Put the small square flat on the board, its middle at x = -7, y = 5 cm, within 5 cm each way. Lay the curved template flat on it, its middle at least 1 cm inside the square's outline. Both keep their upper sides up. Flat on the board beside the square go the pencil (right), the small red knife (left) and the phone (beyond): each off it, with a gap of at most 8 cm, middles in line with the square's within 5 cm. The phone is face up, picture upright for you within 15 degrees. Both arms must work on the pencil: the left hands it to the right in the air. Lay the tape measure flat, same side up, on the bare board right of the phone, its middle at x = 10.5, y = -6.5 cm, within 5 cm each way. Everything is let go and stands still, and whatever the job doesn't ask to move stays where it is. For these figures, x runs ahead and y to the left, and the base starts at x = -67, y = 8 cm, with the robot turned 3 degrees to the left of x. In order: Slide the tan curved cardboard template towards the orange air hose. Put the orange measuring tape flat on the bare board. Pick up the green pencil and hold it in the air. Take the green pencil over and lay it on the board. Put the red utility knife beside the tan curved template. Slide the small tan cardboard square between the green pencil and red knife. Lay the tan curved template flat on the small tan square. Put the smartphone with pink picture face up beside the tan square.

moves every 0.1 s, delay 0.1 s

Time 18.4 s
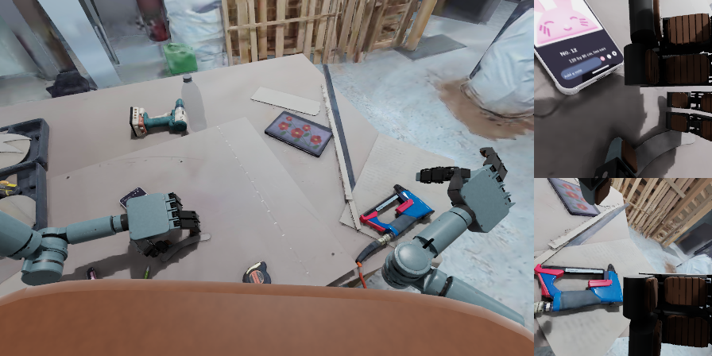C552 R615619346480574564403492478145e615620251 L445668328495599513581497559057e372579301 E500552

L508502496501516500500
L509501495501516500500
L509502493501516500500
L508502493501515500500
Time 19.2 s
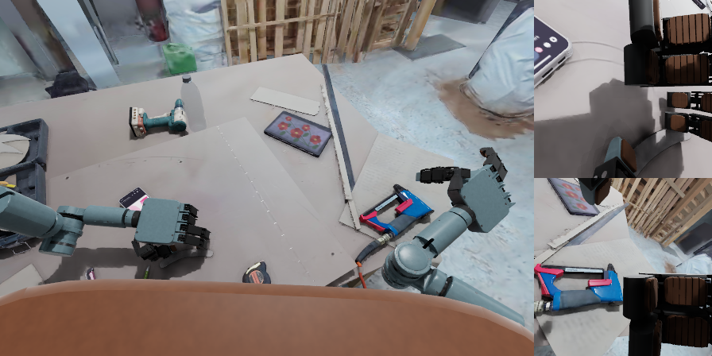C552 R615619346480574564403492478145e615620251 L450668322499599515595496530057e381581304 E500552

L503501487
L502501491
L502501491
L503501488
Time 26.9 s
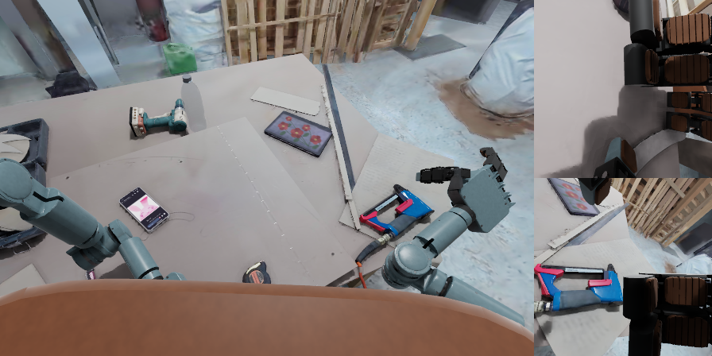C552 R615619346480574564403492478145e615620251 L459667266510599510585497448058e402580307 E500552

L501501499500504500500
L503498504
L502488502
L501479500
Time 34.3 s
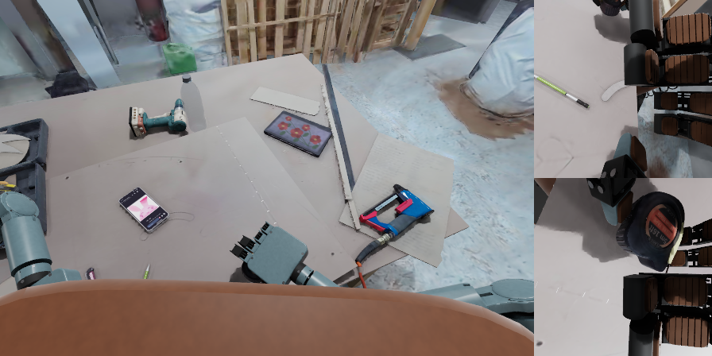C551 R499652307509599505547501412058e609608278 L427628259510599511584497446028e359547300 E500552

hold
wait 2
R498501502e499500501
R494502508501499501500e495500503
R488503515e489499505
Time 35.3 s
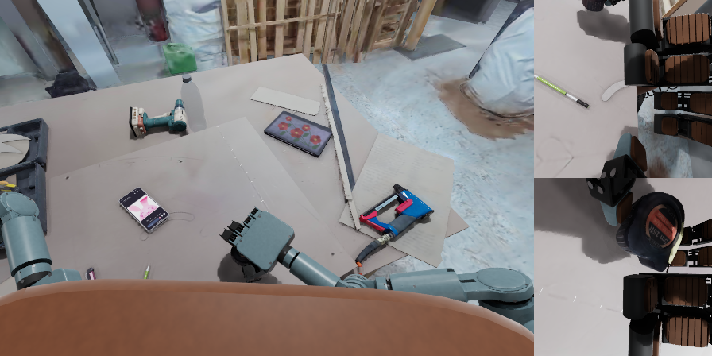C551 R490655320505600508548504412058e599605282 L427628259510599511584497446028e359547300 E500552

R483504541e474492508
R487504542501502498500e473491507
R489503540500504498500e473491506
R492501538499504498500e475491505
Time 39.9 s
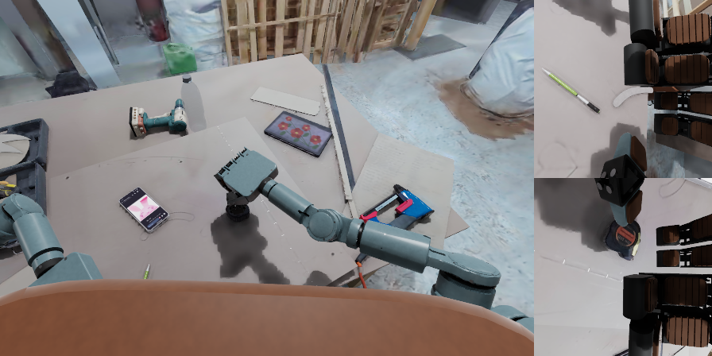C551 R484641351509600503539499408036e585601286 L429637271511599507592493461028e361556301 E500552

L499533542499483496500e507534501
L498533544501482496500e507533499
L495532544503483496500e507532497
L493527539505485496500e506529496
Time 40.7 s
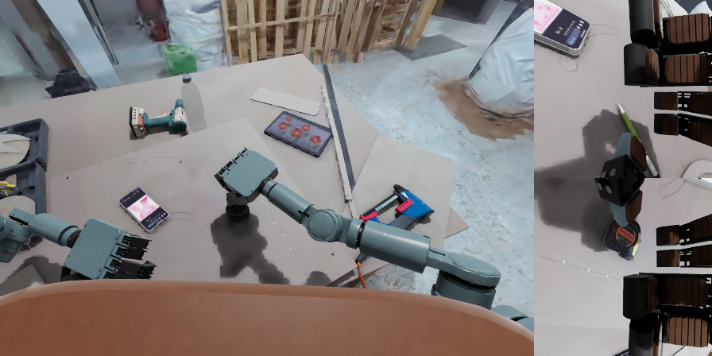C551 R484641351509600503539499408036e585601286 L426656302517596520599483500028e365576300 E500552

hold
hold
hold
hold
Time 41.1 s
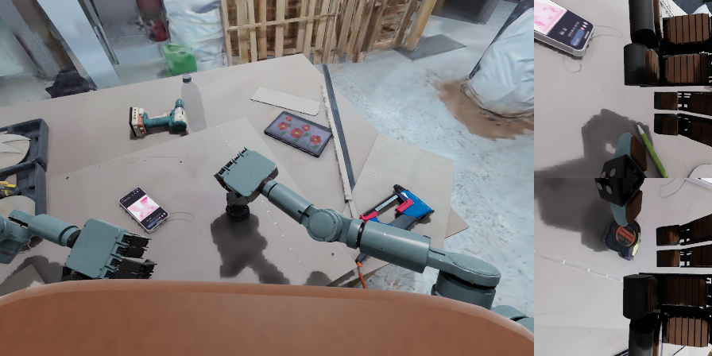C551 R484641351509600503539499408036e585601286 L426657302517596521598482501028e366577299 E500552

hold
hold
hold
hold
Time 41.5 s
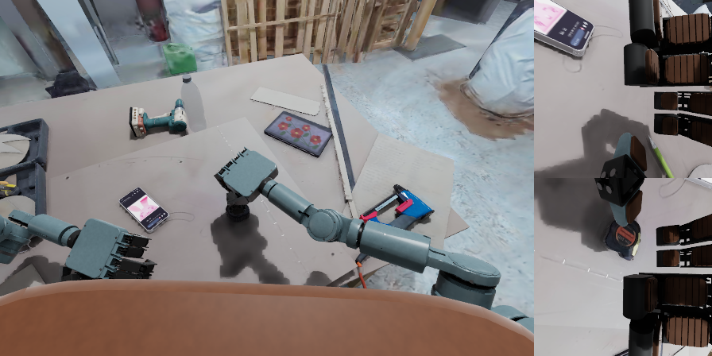C551 R484641351509600503539499408036e585601286 L426657302517596521598482501028e366577299 E500552

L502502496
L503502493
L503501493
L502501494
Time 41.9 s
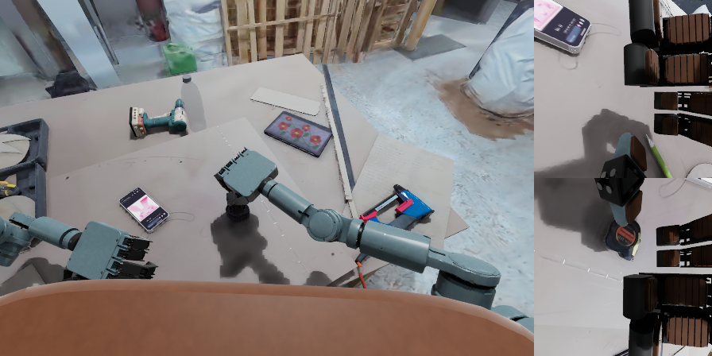C551 R484641351509600503539499408036e585601286 L427657300517596521598482501028e365577299 E500552

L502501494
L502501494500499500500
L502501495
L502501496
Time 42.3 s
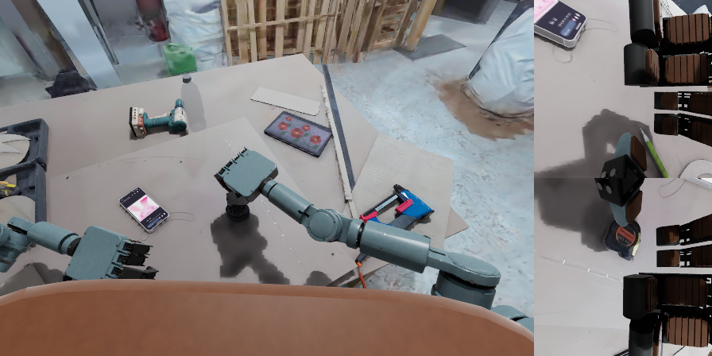C551 R484641351509600503539499408036e585601286 L428657298517596521598482502028e364576299 E500552

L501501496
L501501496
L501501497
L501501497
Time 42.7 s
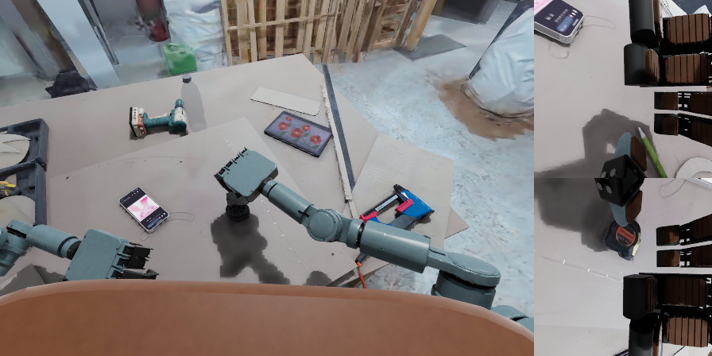C551 R484641351509600503539499408036e585601286 L428657296517596521598482502028e364575299 E500552

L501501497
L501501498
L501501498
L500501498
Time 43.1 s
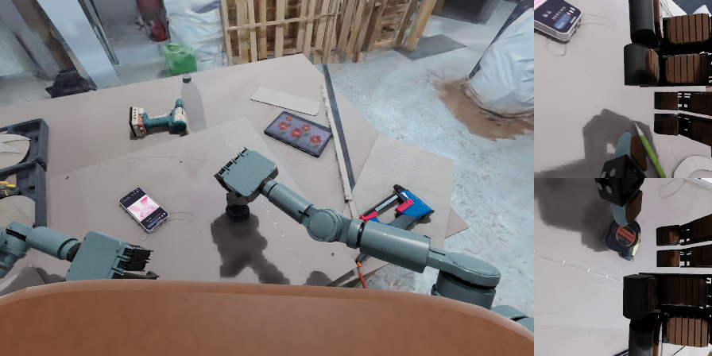C551 R484641351509600503539499408036e585601286 L429657295517596521598482502028e363575298 E500552

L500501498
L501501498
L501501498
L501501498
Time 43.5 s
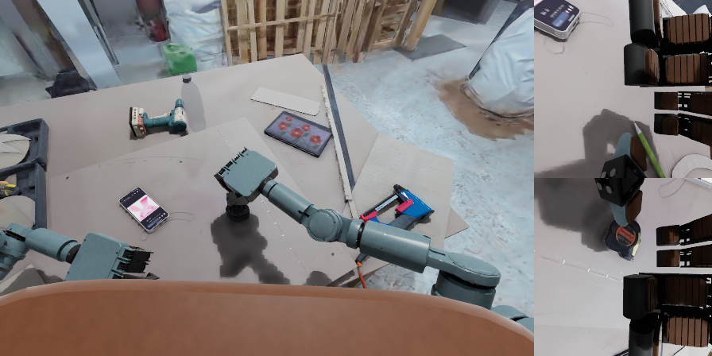C551 R484641351509600503539499408036e585601286 L429657294517596521598482502028e363575298 E500552

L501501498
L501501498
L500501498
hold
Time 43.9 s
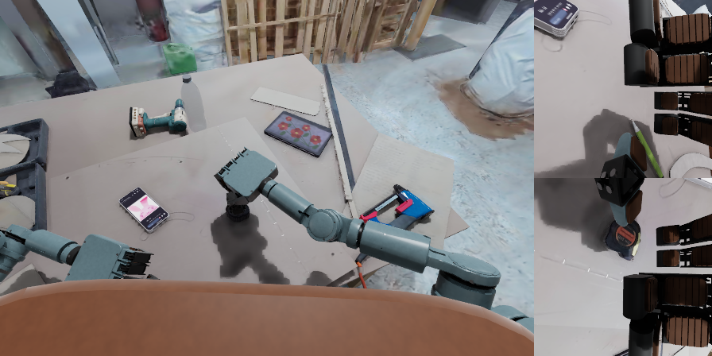C551 R484641351509600503539499408036e585601286 L430657293517596521598482502028e363575298 E500552

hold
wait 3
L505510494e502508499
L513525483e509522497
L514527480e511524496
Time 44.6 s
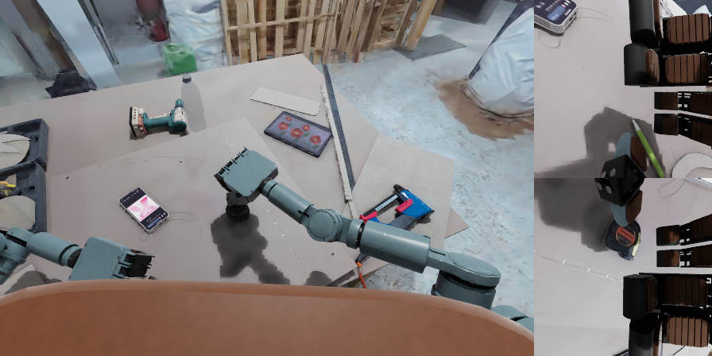C551 R484641351509600503539499408036e585601286 L432662290517596522598482502028e364577298 E500552

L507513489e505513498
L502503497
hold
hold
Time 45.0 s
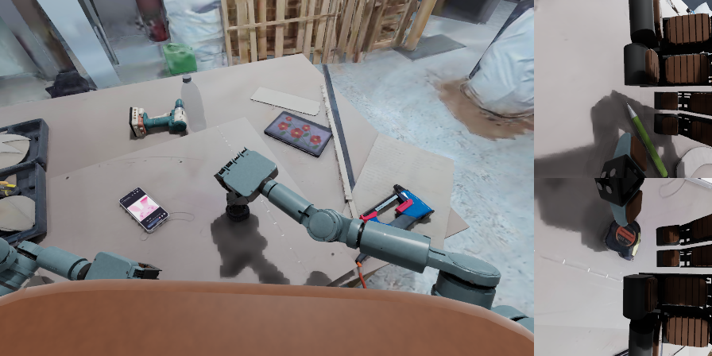C551 R484641351509600503539499408036e585601286 L433665287517596521598482502028e366582297 E500552

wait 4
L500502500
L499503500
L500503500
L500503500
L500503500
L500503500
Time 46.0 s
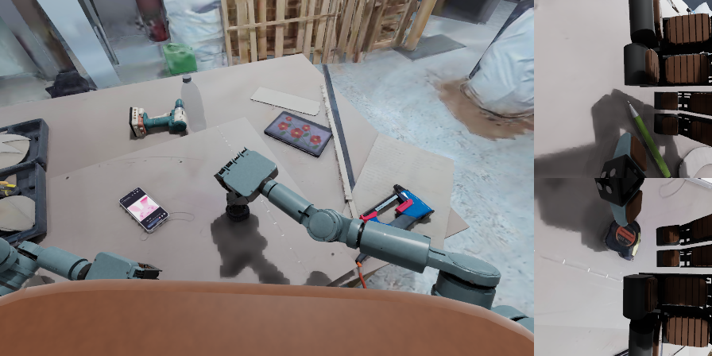C551 R484641351509600503539499408036e585601286 L433666287517596521598482502028e366582297 E500552

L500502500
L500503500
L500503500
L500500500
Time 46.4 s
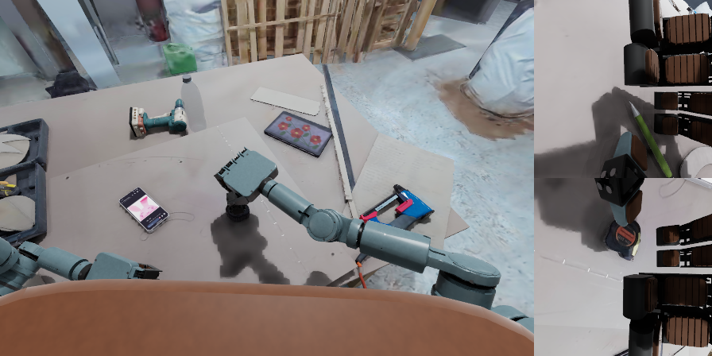C551 R484641351509600503539499408036e585601286 L433666287517596521598482502027e366583297 E500552

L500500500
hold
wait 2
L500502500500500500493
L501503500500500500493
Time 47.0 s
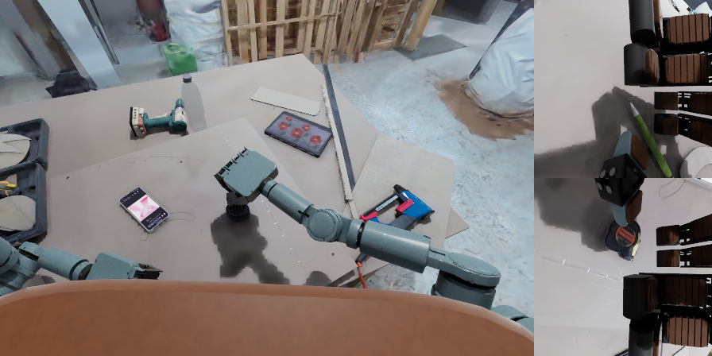C551 R484641351509600503539499408036e585601286 L433666287517596521598482501025e366583297 E500552

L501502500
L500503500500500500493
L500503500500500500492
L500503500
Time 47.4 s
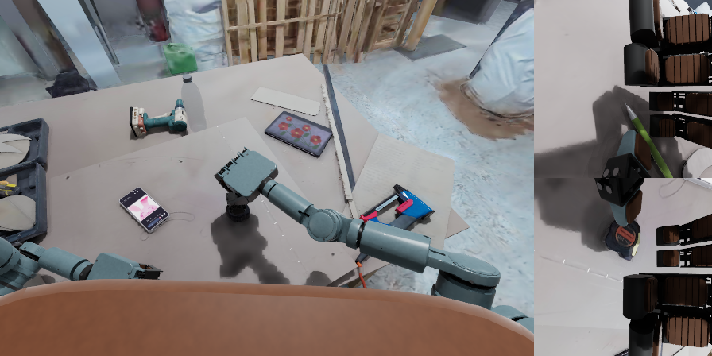C551 R484641351509600503539499408036e585601286 L433667287517596521598482501012e367584297 E500552

L500503500
L500502500500500500493
L500502500500500500493
hold
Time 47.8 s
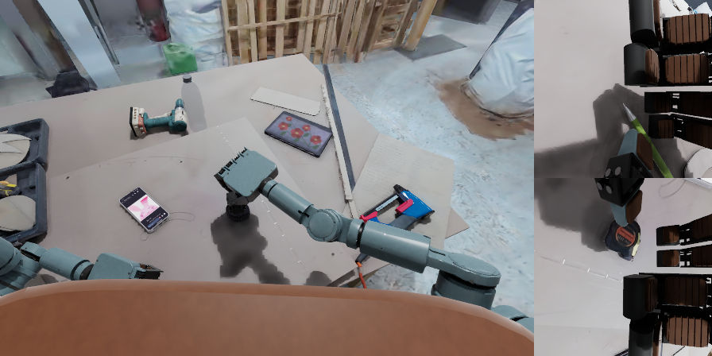C551 R484641351509600503539499408036e585601286 L433667287517596521598482501006e367584297 E500552

hold
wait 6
L500499500
L500496499
L500475500
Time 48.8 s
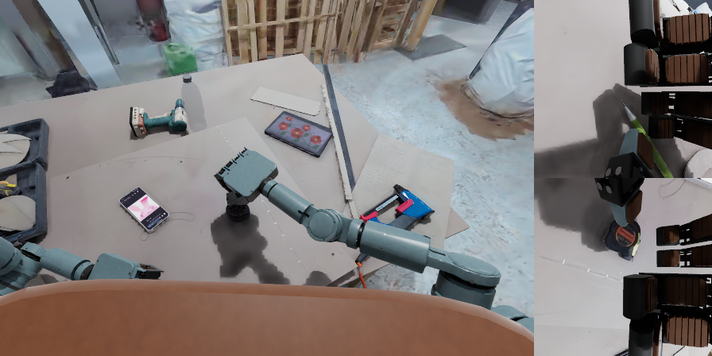C551 R484641351509600503539499408036e585601286 L434667287517596521598482502006e365581297 E500552

L500455501
L501471501
L499494503
hold
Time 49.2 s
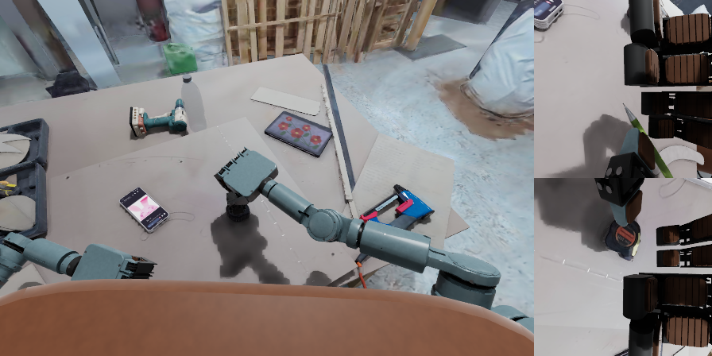C551 R484641351509600503539499408036e585601285 L434655287517596522598482502005e361572298 E500552

hold
R500501498e500504497
R498499491500500502500e501512489
R498497484501501506500e503521479
R503496483501504507500e504527470
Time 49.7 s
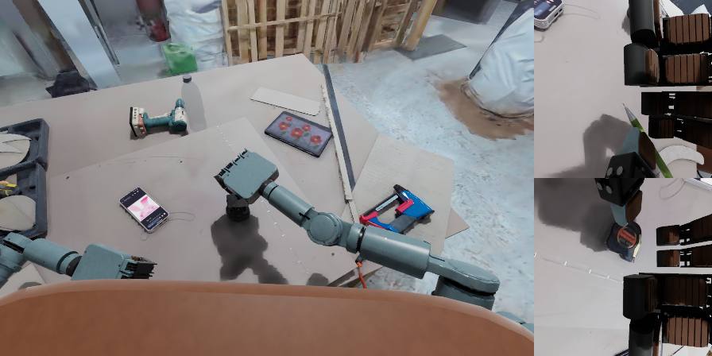C551 R484641348506600505539502408036e585606280 L434655287517596522598482502005e361572298 E500552

R512497487501507506500e503529462
R522500491501509506500e503528456
R532503497501512504500e503525455
R538507501501513501500e503519458
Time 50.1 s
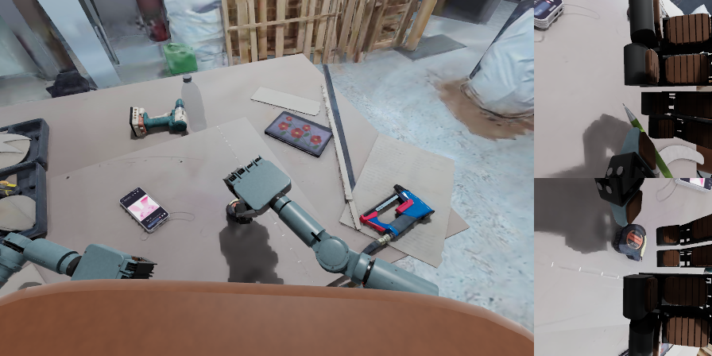C551 R493640345501600509525508404036e586616264 L434655287517596522598482502005e361572298 E500552

R534509501500510500500e502513467
R523509500499507500500e501508479
R508504500e500503492
hold
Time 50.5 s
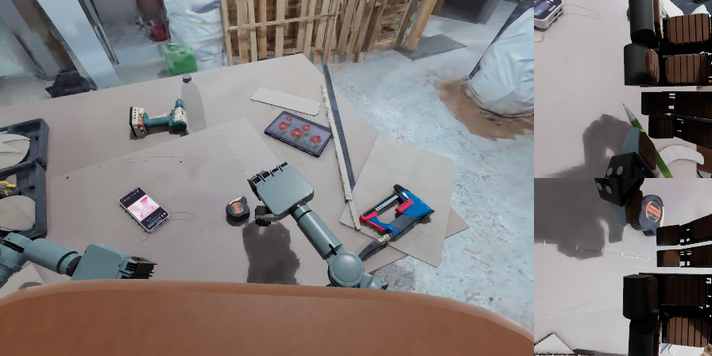C551 R503642345502600509515508401036e587620254 L434655287517596522598482502005e361572298 E500552

hold
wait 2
L503500503500499499500e501502501
L512498509501497497500e504505502
L523494517502493493500e507508503
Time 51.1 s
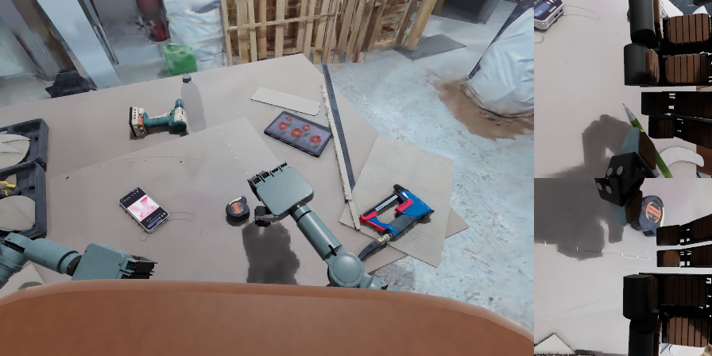C551 R503642345502600509515508401036e586620254 L436655289518596523598480504005e362574298 E500552

L532490525503489490500e511512503
L538487530504487488500e513515504
L541485536504484487500e516517504
L540484540504480487500e518519503
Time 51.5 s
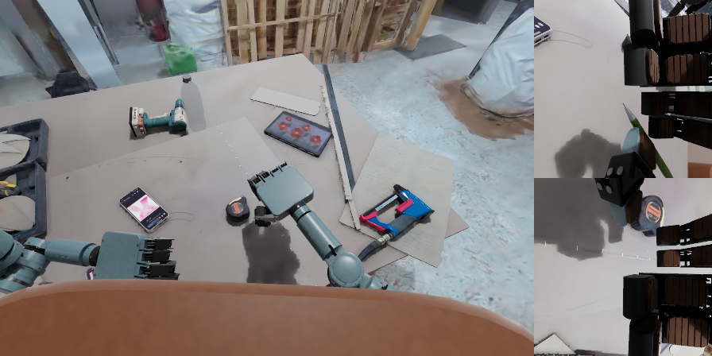C551 R503642345502600509515508401036e586620254 L452649303529590534590463522005e368579300 E500552

L538483543503478486500e520521502
L533485546502476487500e523522501
L526489544501475489500e523521500
L520494540499474491500e524521499
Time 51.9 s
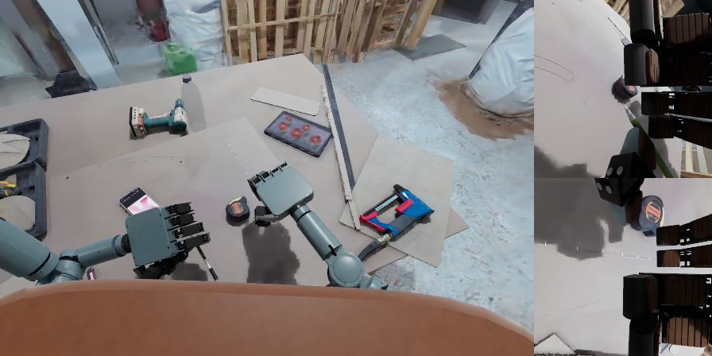C551 R503642345502600509515508401036e586620254 L466642324530582549567445550005e377587300 E500552

L512499537497474493500e523520497
L507504530496475495500e522519496
L502509525495476497500e521517495
L500512517494480498500e520515495
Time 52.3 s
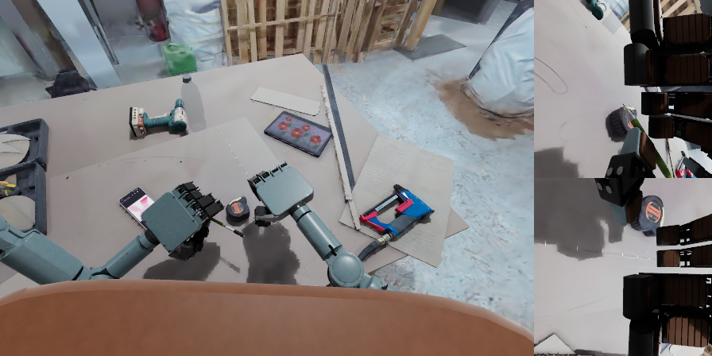C551 R503642345502600509515508401036e586620254 L469643338515582555538444574005e386595298 E500552

L497514511494483500500e516512496
L497513507494486501500e513510496
L498510503495490501500e510507497
L499507501497494500500e506505498
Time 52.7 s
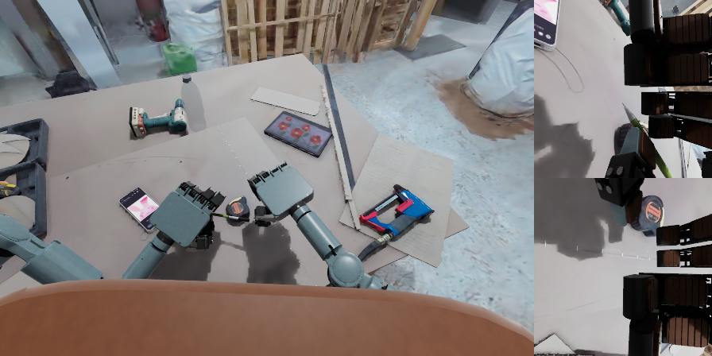C551 R503642345502600509515508401036e586620254 L468648342502587550521451585005e392599297 E500552

L500503500e502503499
hold
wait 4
L500501503499499500500e501500501
L500500510497494501500e506498504
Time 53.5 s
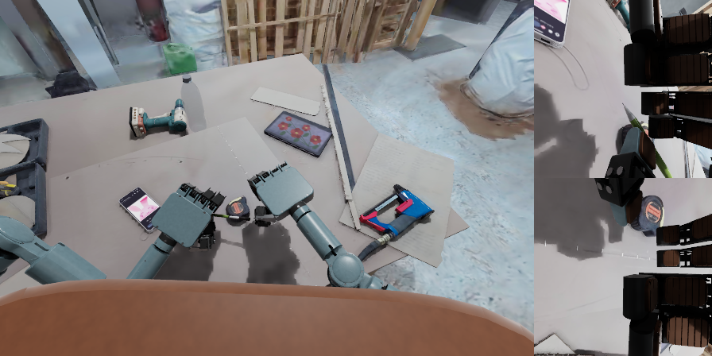C551 R503642345502600509515508401036e586620254 L468648342502588548519452586005e394600297 E500552

L500500517494488503500e512496507
L503500518490486503500e516493509
L506501513486486503500e518491510
L510502505484487503500e519490510
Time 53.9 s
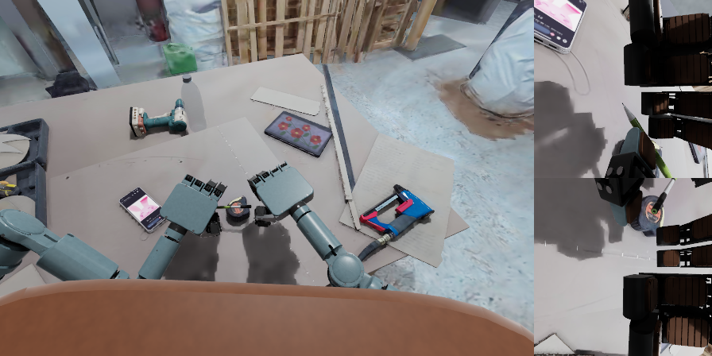C551 R503642345502600509515508401036e586620254 L468649349488592536504464593005e399597299 E500552

L515501496484491503500e519490509
L517501490485494503500e517490507
L515500489488497502500e513493505
L510500492493499500500e507495503
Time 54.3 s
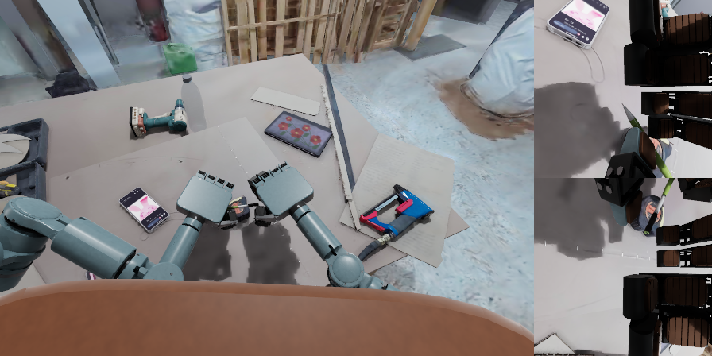C551 R503642345502600509515508401036e586620254 L474650346479597510493488599005e406593302 E500552

L504500497e503499501
hold
hold
hold
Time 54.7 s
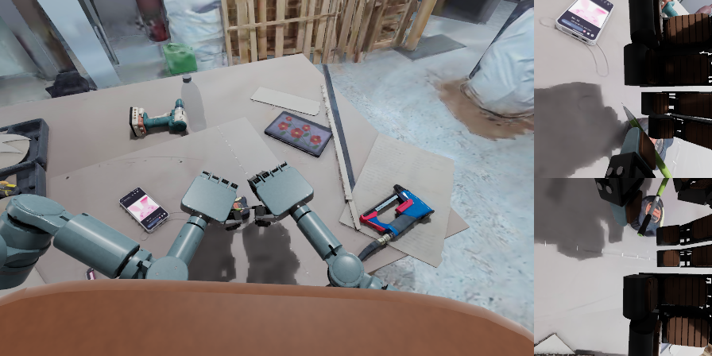C551 R503642345502600509515508401036e587620254 L475650345479597508492490599005e408592303 E500552

hold
R499505501
R499508502
R500509502
R499508502
R499507503
